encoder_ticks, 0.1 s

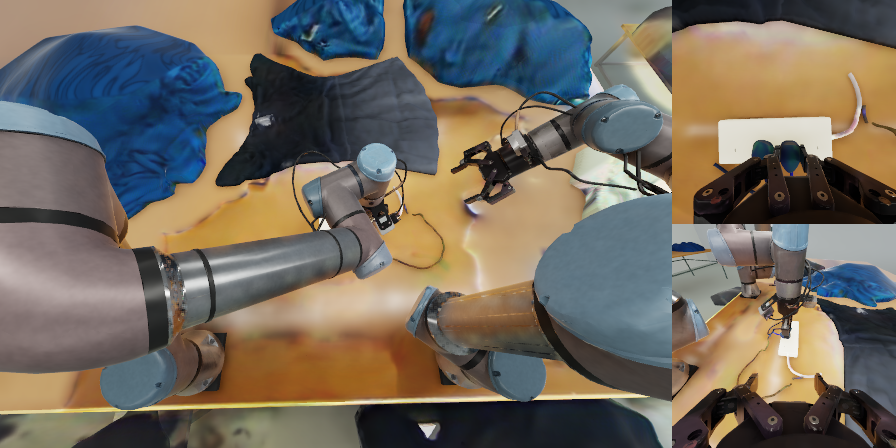R joints 54 -90 111 -78 -62 36, 411 -342 205, -12 66 -74, 98 18 0, 88. L joints 26 -67 105 -129 -89 -244, 379 -99 62, 2 0 -100, 2 -100 0, 33. Camera 77 -8 764, 38 -2 -92, -2 -100 1
2661,1028,3313,1160,1342,2458,88,2345,1286,3240,582,1038,-731,33

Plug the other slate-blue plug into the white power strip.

2661,1028,3313,1160,1342,2458,87,2344,1290,3244,576,1038,-730,0
